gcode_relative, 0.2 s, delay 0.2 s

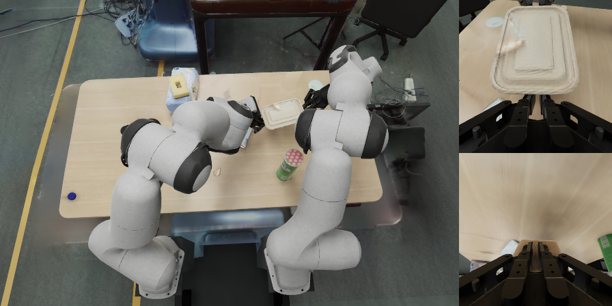R 583 -362 102, -14 67 -73, -98 -22 -1, 10. L 535 -180 85, 17 -68 -71, -97 -24 0, 10. Camera -19 -11 1130, 37 -2 -93, -3 -100 1

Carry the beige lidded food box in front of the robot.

T1 G91 G1 X-26.7 Y35.0 Z-0.9 A-0.1 B-0.3 C3.9 S9.8
T2 G91 G1 X-33.9 Y32.1 Z0.3 A-0.5 B-0.3 C3.8 S9.9
